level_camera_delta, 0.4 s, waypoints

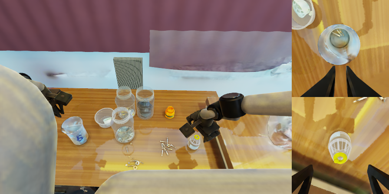R 230 563 330, 1 100 -1, -48 1 88, 79. L -355 469 365, 21 98 -5, -22 0 -98, 15. Base. Camera 672, 0 71 70, 100 0 0

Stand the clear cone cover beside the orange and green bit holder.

R504507498499502500501 L500500500500500500501 B500500500
